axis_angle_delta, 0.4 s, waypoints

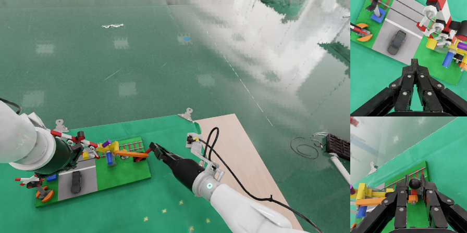R 600 -130 105, 82 39 -42, 0 -74 -67, 18. L 539 113 186, 34 -1 -94, 47 -87 17, 0. Camera 231 -48 742, 59 -23 -77, -24 -97 9

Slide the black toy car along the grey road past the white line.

right position: -0.1 2.2 1.6; rotation: -0.82 -0.39 0.42 20.1; gripper: 1.2
left position: 0.0 0.0 0.0; rotation: 0.01 -0.45 0.89 0.1
